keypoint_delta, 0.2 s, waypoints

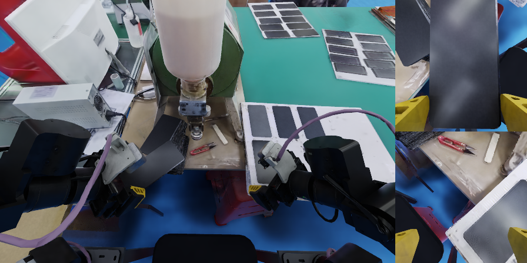R 172 444 147, -44 78 45, 68 -3 73, 90. L -154 384 119, 44 83 34, 62 -1 -78, 71. Camera 561, -1 84 54, 100 1 0

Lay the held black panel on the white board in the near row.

R483472516505503422438505474 L551512516500494458556493475
